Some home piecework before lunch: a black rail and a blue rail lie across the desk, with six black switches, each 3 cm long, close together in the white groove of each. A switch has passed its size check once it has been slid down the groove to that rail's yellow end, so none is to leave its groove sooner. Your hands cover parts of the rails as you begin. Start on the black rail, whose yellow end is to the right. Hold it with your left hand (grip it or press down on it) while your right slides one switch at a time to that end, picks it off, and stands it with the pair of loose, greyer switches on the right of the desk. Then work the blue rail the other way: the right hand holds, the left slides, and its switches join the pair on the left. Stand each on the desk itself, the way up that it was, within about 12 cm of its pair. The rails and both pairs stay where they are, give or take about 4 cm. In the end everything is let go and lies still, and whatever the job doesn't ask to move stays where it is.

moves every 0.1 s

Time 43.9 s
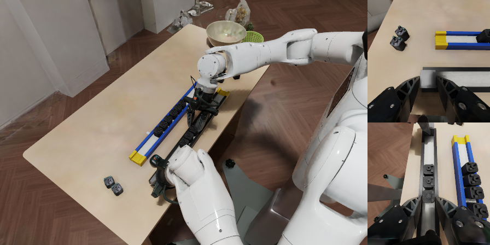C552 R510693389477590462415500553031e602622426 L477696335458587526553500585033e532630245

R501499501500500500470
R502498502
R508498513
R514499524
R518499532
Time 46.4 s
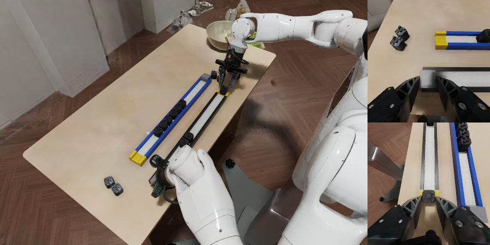C552 R547692447477590462415501553030e628610436 L477696335458587526553500585033e532630245

R499475502
R500468502
R499477503
R499491503
hold
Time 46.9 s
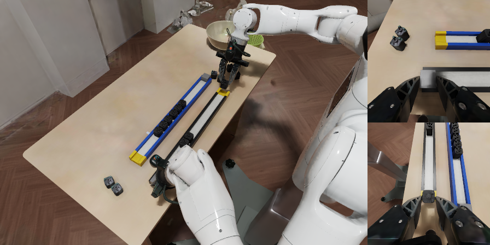C552 R547684448477590462415500553030e630607437 L477696335458587526553500585033e532630245

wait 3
R502499505500504500490
R504499510500507500490
R507500518500513500490
R508501523500517500490
R511501526501519500490
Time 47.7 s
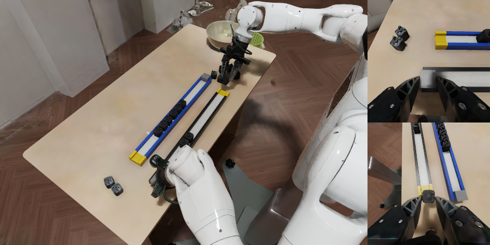C552 R548683455469590468428500569030e635607437 L477696335458587526553500585033e532630245

R510501525500519500490
R511501525500518500490
R511502526500518499490
R511502525500519499490
R510502524500519500490
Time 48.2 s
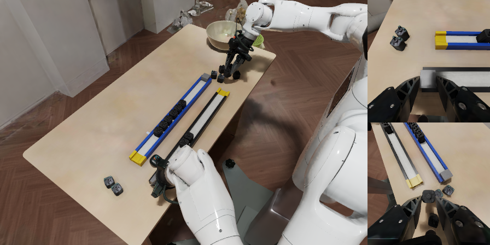C552 R553683468461590480455500589030e641606437 L477696335458587526553500585033e532630245

R509503520500518500490
R508504517500518500490
R508511515500513500490
R509517516500507499490
R506514510500503499490
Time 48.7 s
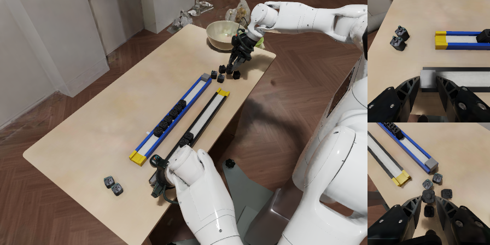C552 R556687477457590490476500597030e644606436 L477696335458587526553500585033e532630245

R501514502
R499516499
R500516499
R500513499
R500511499
